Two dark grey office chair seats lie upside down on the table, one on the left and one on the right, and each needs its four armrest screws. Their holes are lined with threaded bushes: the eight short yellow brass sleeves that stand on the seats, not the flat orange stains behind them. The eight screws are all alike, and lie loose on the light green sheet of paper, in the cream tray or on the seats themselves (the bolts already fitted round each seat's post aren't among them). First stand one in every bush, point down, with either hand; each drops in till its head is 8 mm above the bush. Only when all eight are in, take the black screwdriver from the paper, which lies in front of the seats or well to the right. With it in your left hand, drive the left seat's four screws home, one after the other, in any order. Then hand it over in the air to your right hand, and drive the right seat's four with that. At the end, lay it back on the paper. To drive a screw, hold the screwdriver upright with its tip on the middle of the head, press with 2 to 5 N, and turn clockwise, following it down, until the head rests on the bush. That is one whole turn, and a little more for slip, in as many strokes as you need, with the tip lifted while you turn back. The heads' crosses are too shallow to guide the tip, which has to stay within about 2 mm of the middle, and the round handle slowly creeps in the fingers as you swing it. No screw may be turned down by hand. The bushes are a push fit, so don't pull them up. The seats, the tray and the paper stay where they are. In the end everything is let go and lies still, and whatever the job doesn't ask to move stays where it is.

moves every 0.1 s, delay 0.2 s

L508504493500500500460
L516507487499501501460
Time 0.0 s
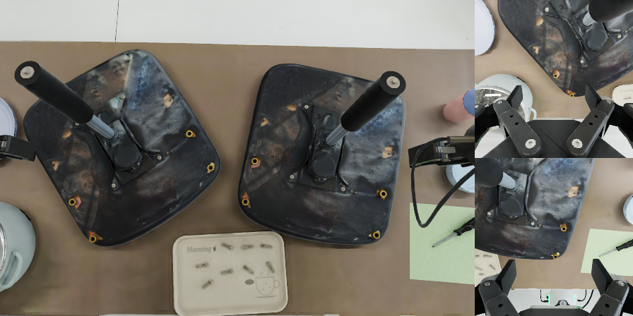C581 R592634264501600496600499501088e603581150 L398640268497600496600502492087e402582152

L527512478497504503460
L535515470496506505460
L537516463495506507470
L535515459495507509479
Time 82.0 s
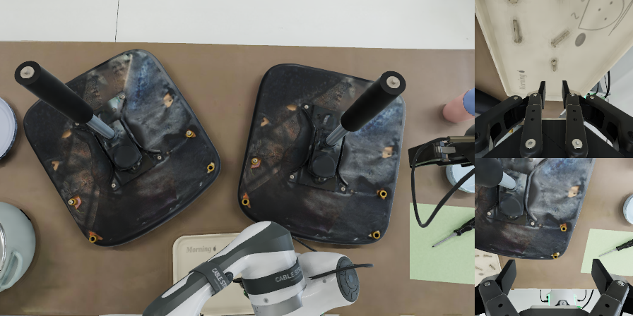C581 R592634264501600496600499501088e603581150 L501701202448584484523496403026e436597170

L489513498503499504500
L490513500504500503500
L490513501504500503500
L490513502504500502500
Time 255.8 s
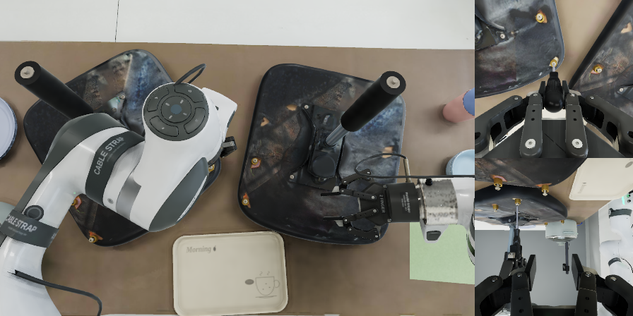C581 R548659244409542495505499400045e604580140 L486666270500600500597500523026e426591166

L500501498499518500490e500500499
L500501498499511500490e500500499
L500501498499506500490
L500500498499503500490
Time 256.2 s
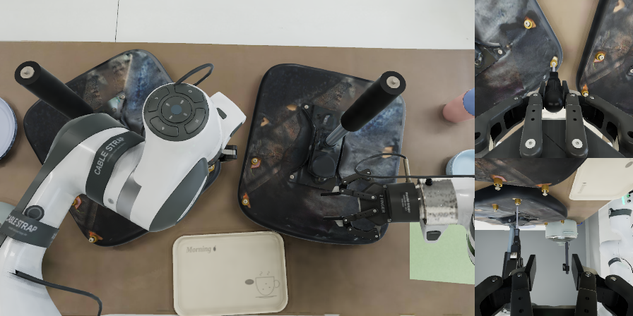C581 R548659244409542495505499400045e604580140 L486666270500600500600500499026e426591166

L500500498
L500500498
L500500498
L500500498
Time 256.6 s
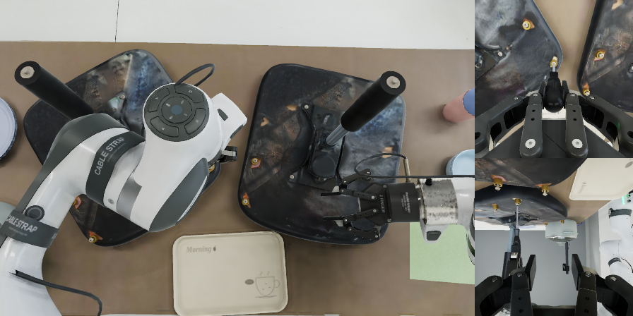C581 R548659244409542495505499400045e604580140 L486666270500600500600500496026e426591166

L500500498
L500500498
L499500498
L499500498
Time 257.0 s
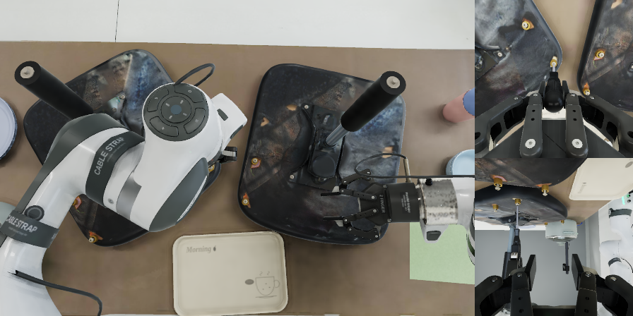C581 R548659244409542495505499400045e604580140 L486666270500600500600500495026e426591166

L499500498
L499500498500502500490e500500499
L499500498500506500490e500500500
L499501498500513500490e500500500
L500501498500521500490e500500500
L500501498500527500490e500500500
L500501499500532500490e500500500
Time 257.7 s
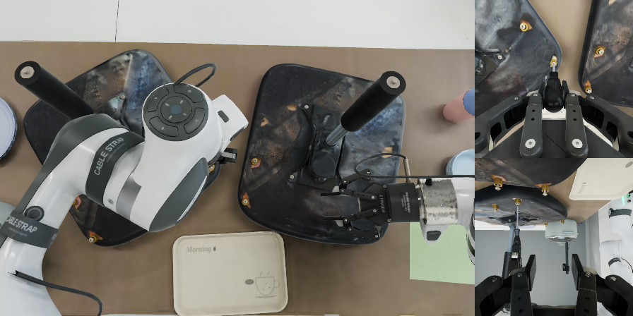C581 R548659244409542495505499400045e604580140 L486666269500600500599500486026e426591166

L500501499500535500490e500500500
L500501499500537500490e500500500
L500501499500537500490e500500500
L500501499500535500490e500500500
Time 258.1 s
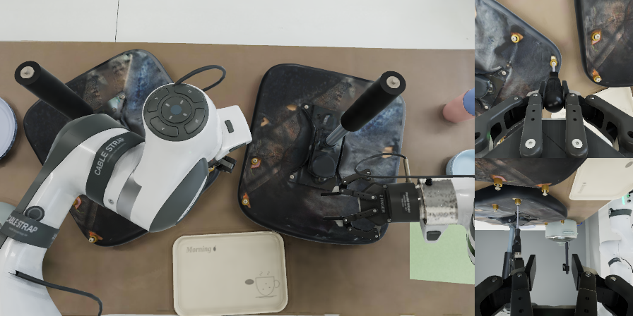C581 R548659244409542495505499400045e604580140 L486666269500600500589500455026e426591166

L500500499500530500490e500500500
L500500499500524500490e500500500
L500500499500517500490e500500500
L500500499500510500490e500500501
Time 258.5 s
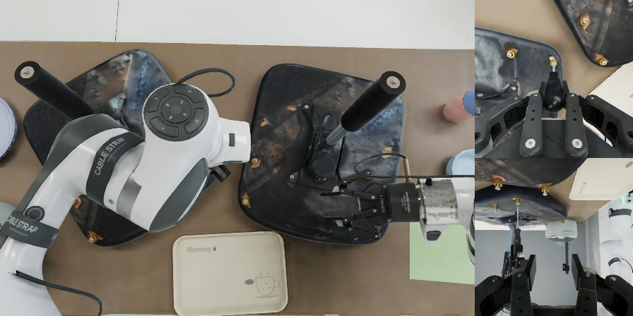C581 R548659244409542495505499400045e604580140 L486666269500600500568500426026e426591166

L500500499500505500490
hold
hold
hold
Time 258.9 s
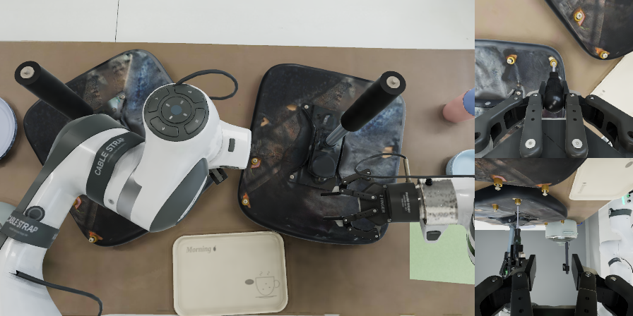C581 R548659244409542495505499400045e604580140 L486666269500600500559500419026e426591166

L500500499500501500490e500500500
L500500499500506500490e500500500
L500500499500513500490e500500500
L500500499500521500490e500500500
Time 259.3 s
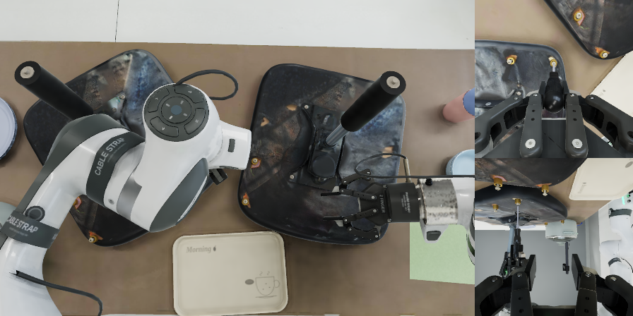C581 R548659244409542495505499400045e604580140 L486666269500600500558500418026e426591166

L500500499500527500490e500500500
L500500499500532500490e500500500
L500501499500535500490e500500500
L500501499500537500490e500500500
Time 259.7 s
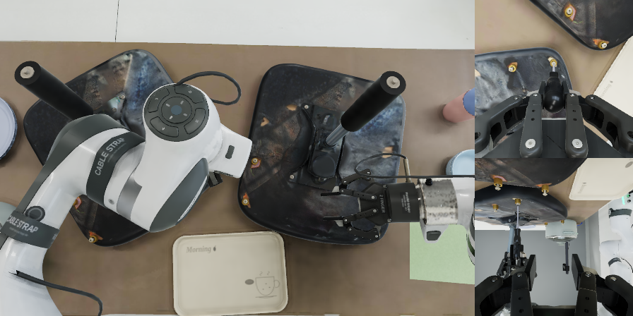C581 R548659244409542495505499400045e604580140 L486666269500600500538500408026e426591166

L500501499500536500490e500500500
L500501499500534500490e500500500
L500500499500530500490e500500500
L500500499500525500490e500500500
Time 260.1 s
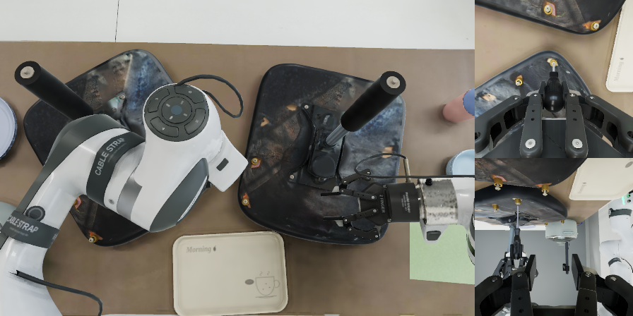C581 R548659244409542495505499400045e604580140 L485666270500600500501500400026e426591166

L500500499500517500490e500500500
L500500499500510500490e500500500
L500500499500504500490
hold
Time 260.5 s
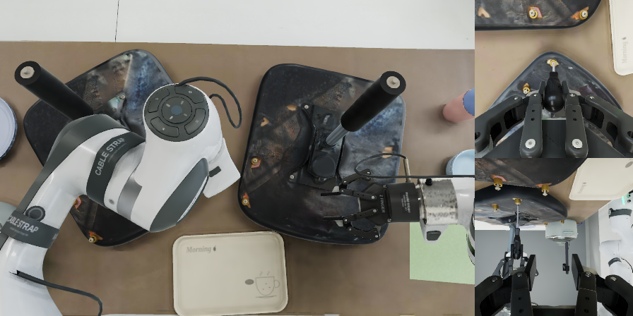C581 R548659244409542495505499400045e604580140 L485666270500600500476500403026e426591166

hold
hold
L500500499500502500490e500500500
L500500499500508500490e500500500
L500500499500515500490e500500500
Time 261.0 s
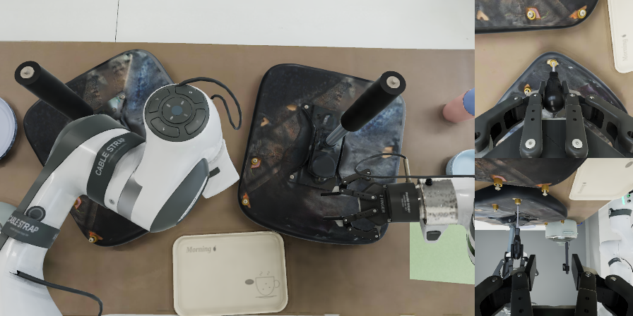C581 R548659244409542495505499400045e604580140 L486666270500600500474500404026e426591166

L500500499500523500490e500500500
L500500499500528500490e500500500
L500500499500532500490e500500500
L500500499500533500490e500500500
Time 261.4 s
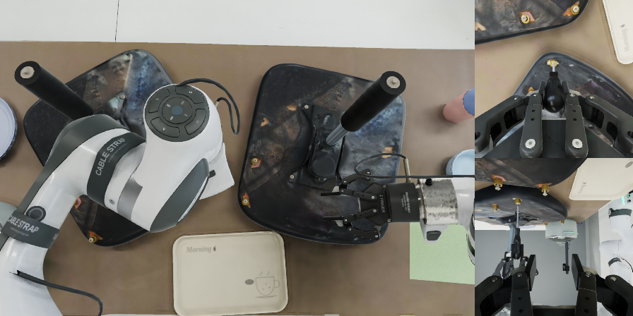C581 R548659244409542495505499400045e604580140 L486666270500600500458500409026e426591166

L500500499500531500490e500500500
L500500499500526500490e500500500
L500500499500518500490e500500500
L500500499500510500490e500500500
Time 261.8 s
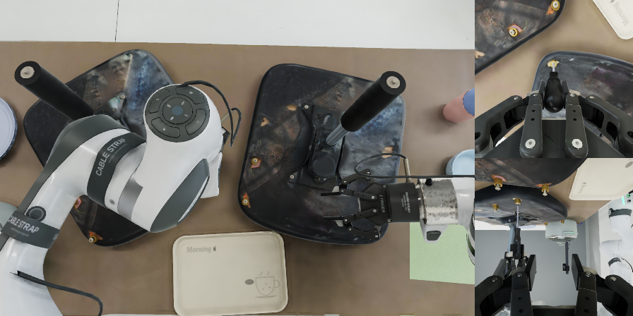C581 R548659244409542495505499400045e604580140 L486666270500600499430500428026e426591166

L500500500500505500490
hold
hold
hold
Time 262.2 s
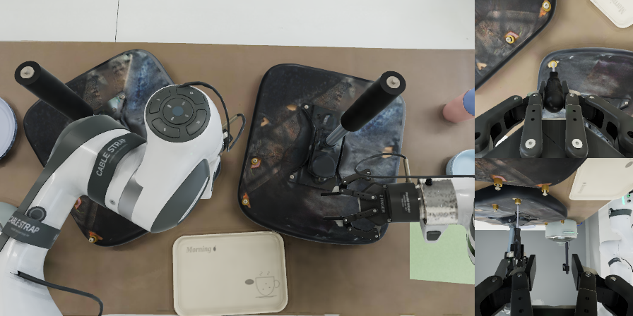C581 R548659244409542495505499400045e604580140 L486666270500600499422500437026e426591166

hold
L500500500500502500490e500500500
L500500500500508500490e500500500
L499500500500517500490e500500500
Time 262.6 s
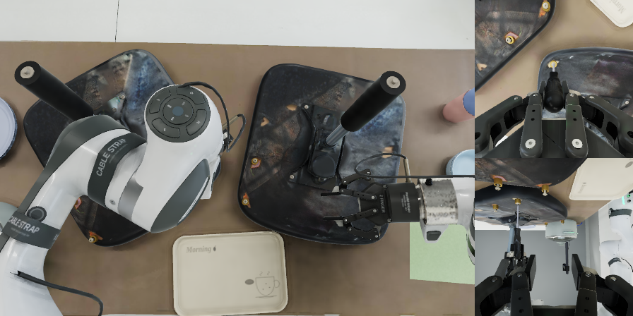C581 R548659244409542495505499400045e604580140 L486666270500600499422500438026e426591166

L499500500500525500490e500500500
L499500500500531500490e500500500
L499500500500534500490e500500500
L498500500500533500490e500500500
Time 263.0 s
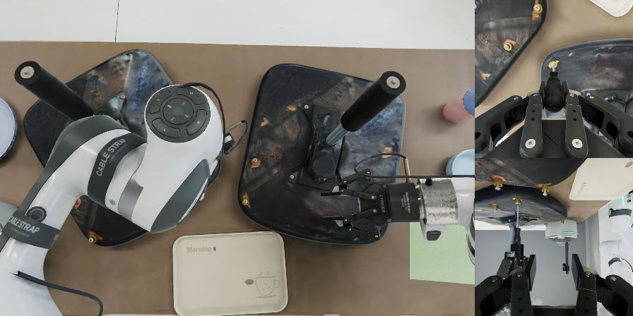C581 R548659244409542495505499400045e604580140 L486666270500600499412500453026e426591166

L498500501500529500490e500500500
L498500501500520500490e500500500
L498500501500512500490e500500500
L499500501500505500490
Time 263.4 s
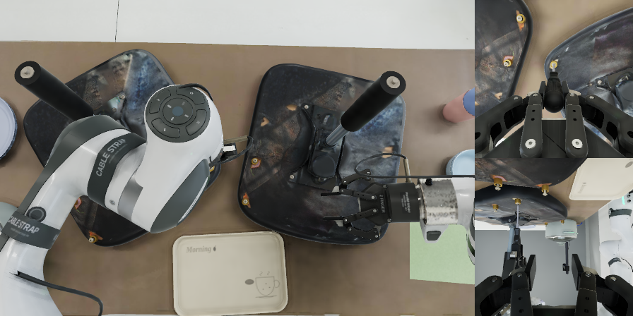C581 R548659244409542495505499400045e604580140 L486666270500600499401500484026e426591166

hold
hold
hold
L499492501
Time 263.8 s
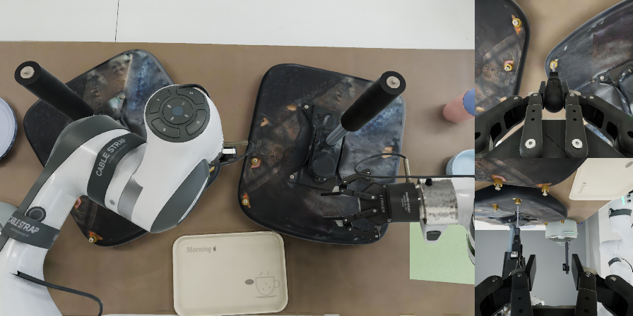C581 R548659244409542495505499400045e604580140 L486666270500600499400500491026e426591166

L499484501
L499482501
L500481501
L502479504
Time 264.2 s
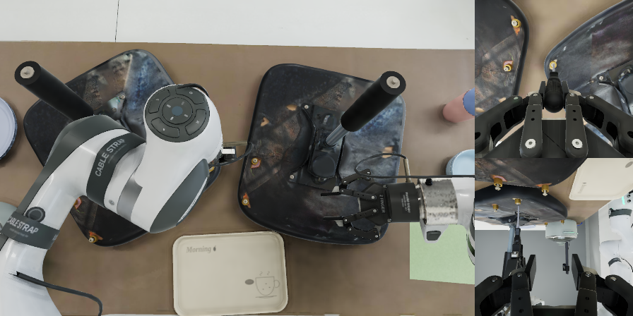C581 R548659244409542495505499400045e604580140 L485666269499600499400499492026e426591166

L503479504
L503480505502478500490
L503482505502455500490
L504484505502437500490
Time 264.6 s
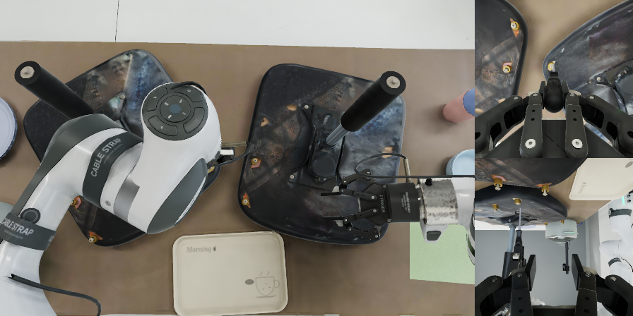C581 R548659244409542495505499400045e604580140 L485665269499600498401499490026e426591166

L505485505502429500490
L505486505502426500490
L505487505502425500490
L505487506502424500490
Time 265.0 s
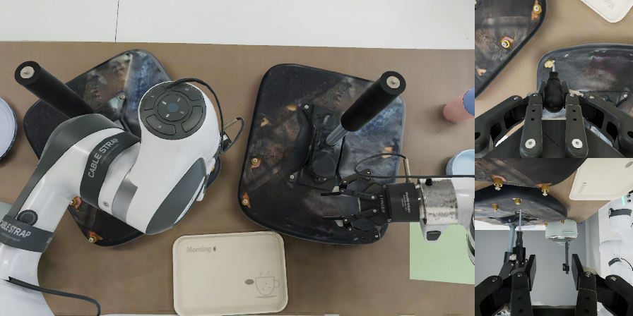C581 R548659244409542495505499400045e604580140 L484664268499600498423498436026e426591165

L505488506502424500490
L504489506502424501490
L504490506502424501490
L505491507502424501490
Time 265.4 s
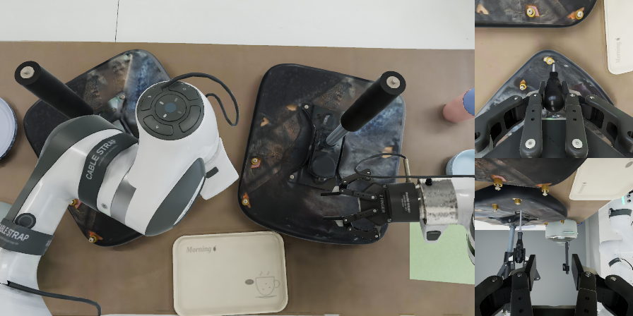C581 R548659244409542495505499400045e604580140 L484663268500600498490498401026e427590164

L505492507502424501490
L496487501502443500490
L486481496502463500490
L475480488502477500490
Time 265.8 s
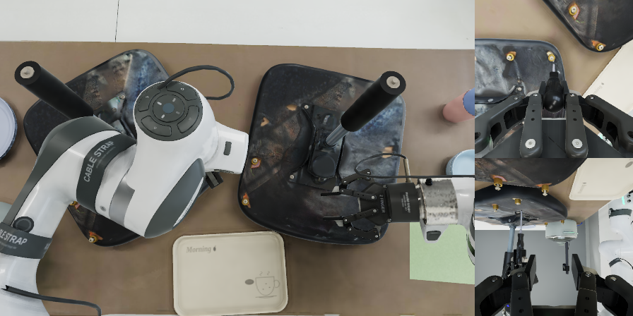C581 R548659244409542495505499400045e604580140 L484662267500600498561499421026e427590163

L465478479502482500490
L460478474502484500490
L456479470502485500490
L456481470503485500490
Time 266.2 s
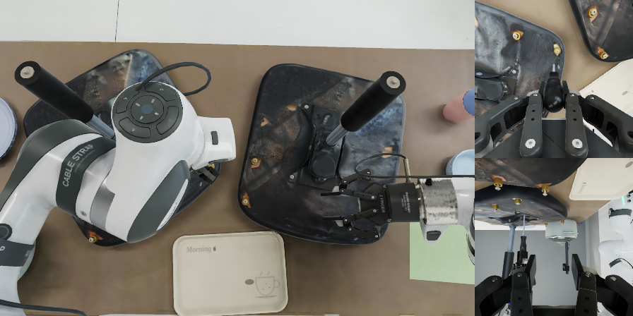C581 R548659244409542495505499400045e604580140 L478660265500600497580499440026e423588160

L457484471504486500490
L457486472504486501490
L458487474505486501490
L459487476505485500490
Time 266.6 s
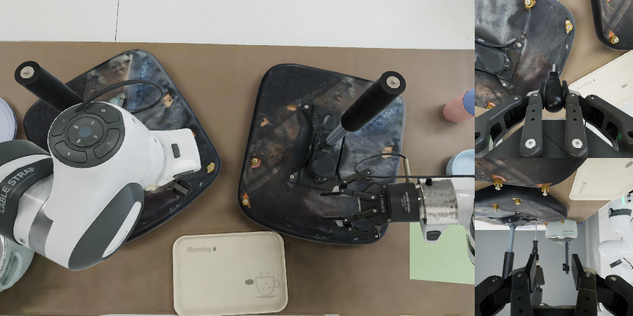C581 R548659244409542495505499400045e604580140 L465658256500600495587498451026e411583153

L459487478506485500490
L457487479506485500490
L457486480507485500490
L456486480507485500490
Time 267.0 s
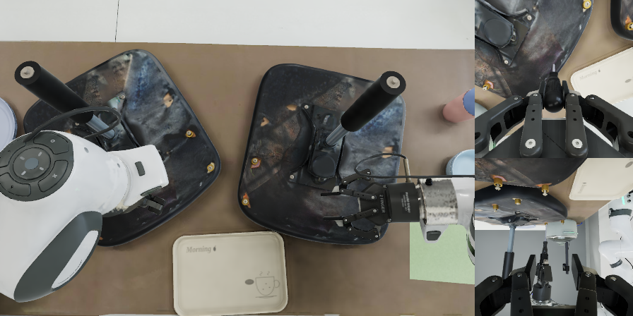C581 R548659244409542495505499400045e604580140 L453658247500600494593498462026e399581145

L456486479507485501490
L457486479508485501490
L456487479508485502490
L455487478507484502490
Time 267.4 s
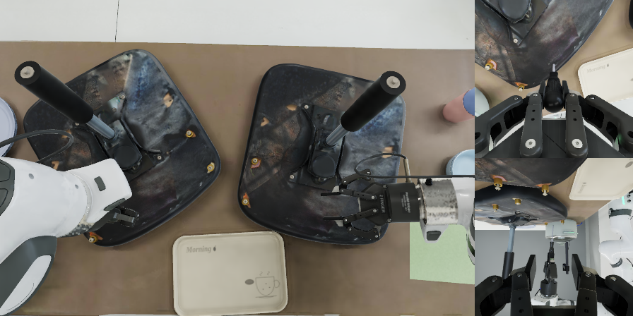C581 R548659244409542495505499400045e604580140 L441658240501600493597497475026e388582137

L455488479507484502490
L454489478507484503490
L455490479507485503490
L458490481507486503490
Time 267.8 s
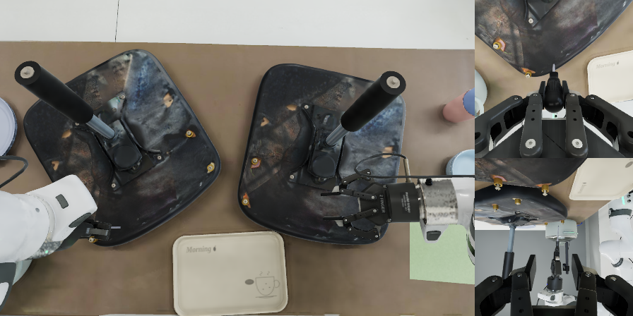C581 R548659244409542495505499400045e604580140 L429659233502600493599497487026e379584128

L464489485507488503490
L469490489507489504490
L474490493507490504490
L477490496507491505490
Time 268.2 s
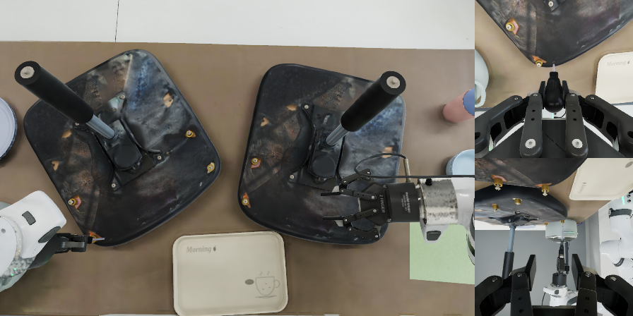C581 R548659244409542495505499400045e604580140 L420661226504600494600496497026e374587120

L479490499507492505490
L481488501507493505490
L484489503507494504490
L485489505507494504490
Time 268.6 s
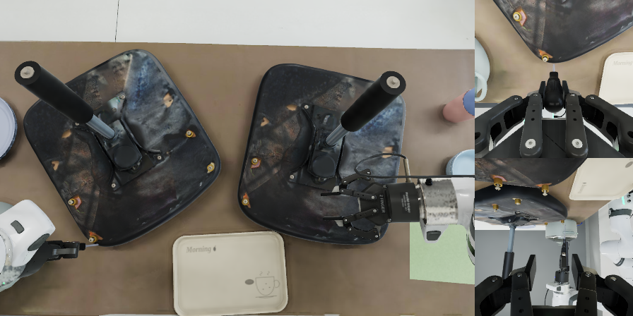C581 R548659245409542495505499400045e604580140 L416663223504600493600497502026e371588115

L487488506507494504490
L488487508507472505490
L489485509507450506490
L490484510507434507490
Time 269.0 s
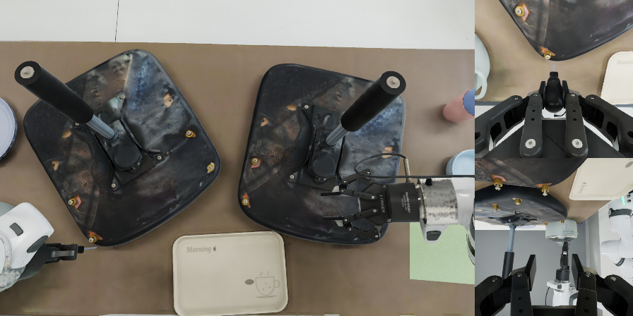C581 R548659245409542495505499400045e604580140 L414665221503600492600497505026e372589114

L493485510506427506490
L494486511505424505490
L494488512505422505490
L495490514504422504490
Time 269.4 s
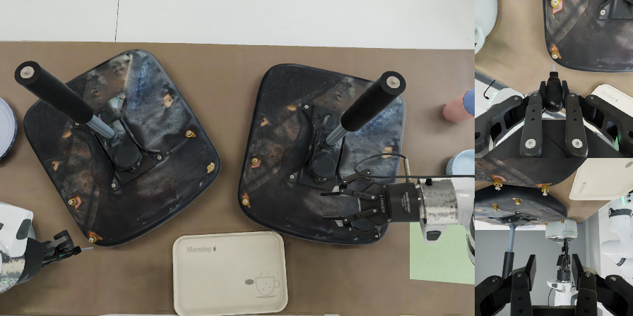C581 R548659245409542495505499400045e604580140 L413664220502600495579502561026e377588109

L496491515503422504490
L496491515503422504490
L496491515502422505490
L496491515502422505490
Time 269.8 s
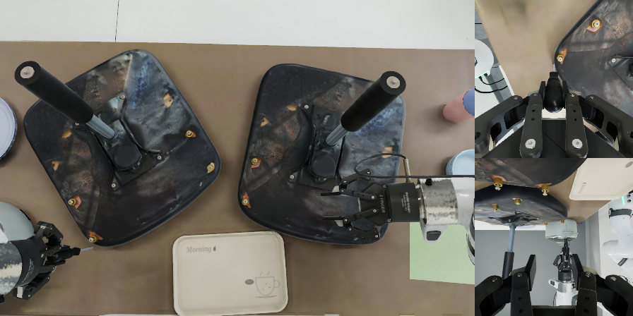C581 R548659245409542495505499400045e604580140 L413664220502600496513503599026e387587105

L496491515502422504490
L496491515503445503490
L496491515504467503490
L497491514504484502490
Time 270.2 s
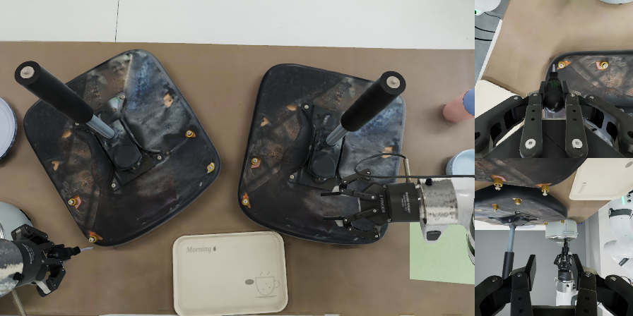C581 R548659245409542495505499400045e604580140 L413664220502600496441504581026e395586104

L498492513504491502490
L499491513504494502490
L499491513504495502490
L499490513504496502490
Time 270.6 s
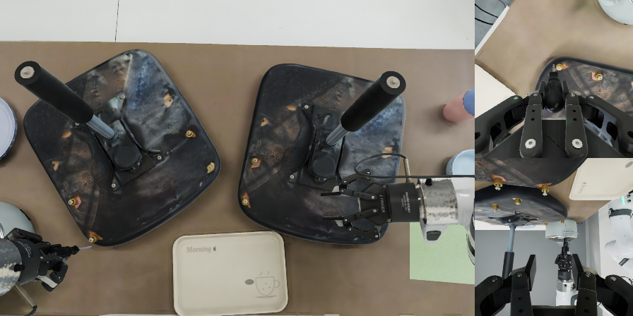C581 R548659245409542495505499400045e604580140 L412665221502600496428504569026e398586104

L499490513504496502490
L500490511503497502490
L500491508502498501490
L500492506
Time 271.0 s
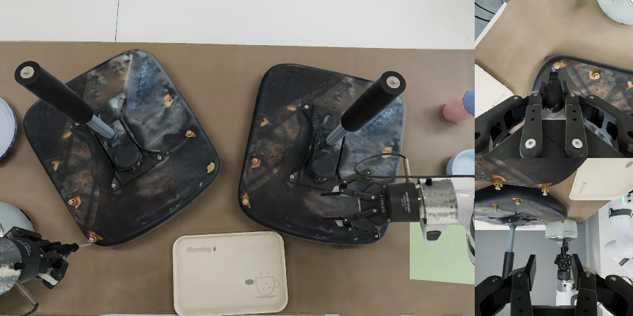C581 R548659245409542495505499400045e604580140 L412664222501600498427502568026e399586104

L500495504
L500498502
hold
hold
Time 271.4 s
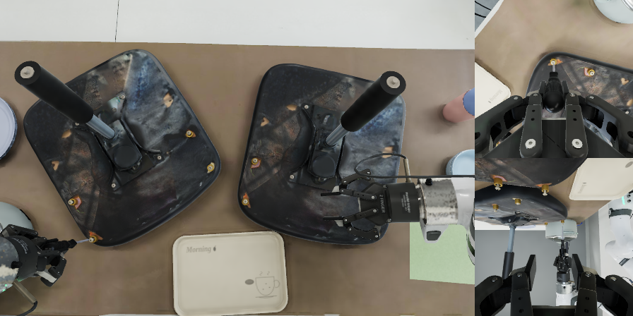C581 R548659245409542495505499400045e604580140 L412662224500600501425499567026e400586104

hold
hold
hold
hold
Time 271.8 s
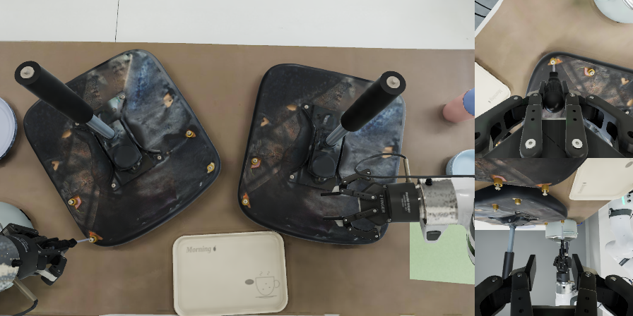C581 R548659245409542495505499400045e604580140 L412662224500600500425500567026e400586104

L500500498
L500500498
hold
hold
hold
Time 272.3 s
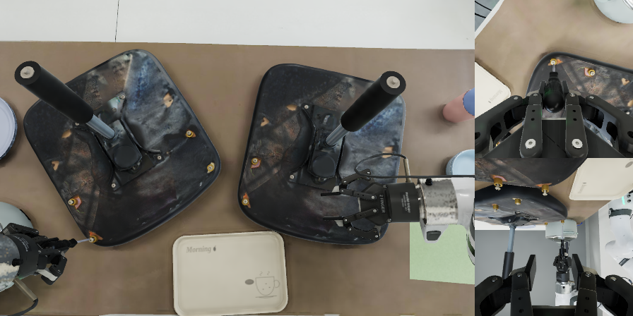C581 R548659245409542495505499400045e604580140 L412663224500600500425500567026e400586105

hold
L500500499
L500501498
L500501498
L500502498
L500502499
L500502499
L500502499
L500503499
L500503499
L500503499
L500504499
L501504499
L501503499
L501502500e505501498
Le505501498
L500501501
hold
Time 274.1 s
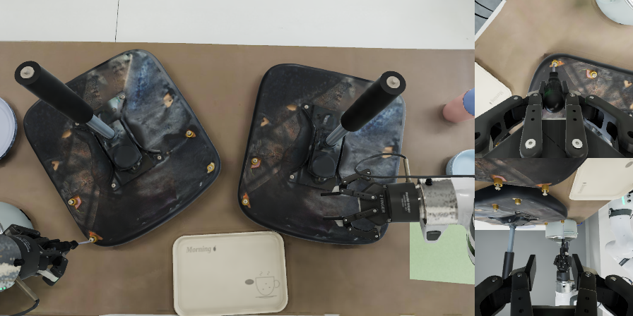C581 R548659245409542495505499400045e604580140 L412664223501600499425501567026e400586105

hold
L498500500
L498500500
hold
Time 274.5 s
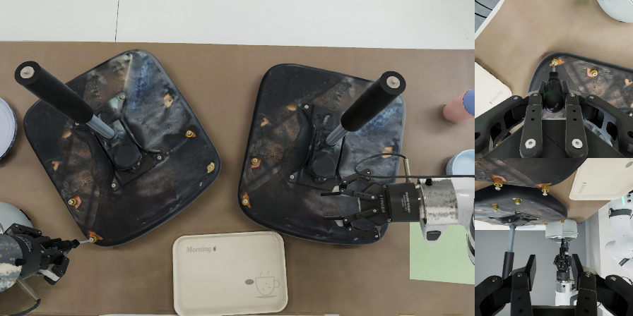C581 R548659245409542495505499400045e604580140 L412664224501600499426501567026e401586104

L499501499
hold
hold
hold
